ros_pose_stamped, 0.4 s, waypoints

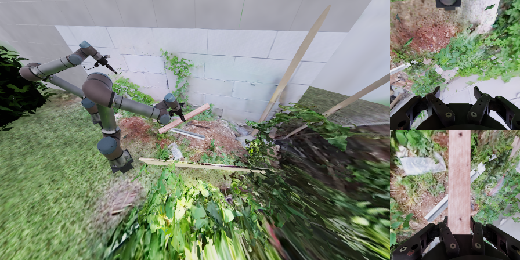R 645 -436 261, 40 0 -92, 35 93 15, 57. L 379 428 540, 47 -2 -88, 2 100 -1, 88. Camera 137 -1172 998, 47 52 -71, 74 -67 0
right_pose: {position: {x: 0.6450, y: -0.4359, z: 0.2611}, orientation: {x: 0.189, y: 0.961, z: 0.041, w: 0.200}}
right_gripper: {position: 0.0570}
left_pose: {position: {x: 0.3795, y: 0.4282, z: 0.5401}, orientation: {x: 0.009, y: 0.970, z: -0.009, w: 0.241}}
left_gripper: {position: 0.0876}

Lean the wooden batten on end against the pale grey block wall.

right_pose: {position: {x: 0.7025, y: -0.2572, z: 0.3338}, orientation: {x: 0.041, y: 0.940, z: 0.042, w: 0.337}}
right_gripper: {position: 0.0175}
